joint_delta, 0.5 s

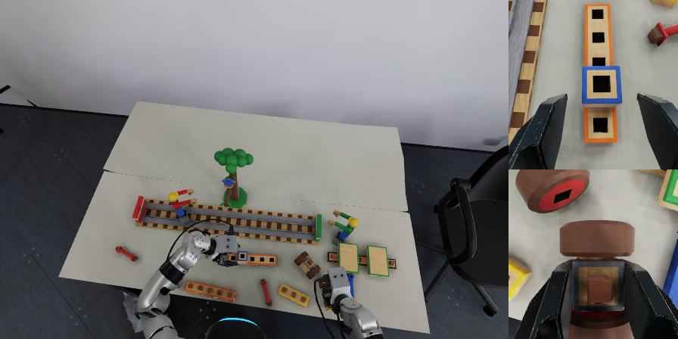R joints 14 -91 -13 -23 93 48 -7, 226 -254 44, 44 13 -89, 25 -97 -2, 31. L joints -57 45 -35 7 -15 31 -67, 304 43 60, 2 -70 -71, -100 -4 0, 53. Camera 49 -21 1073, 49 3 -87, 9 -100 1

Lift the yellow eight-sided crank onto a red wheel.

R500495490509499500498469 L500500500500500500500499
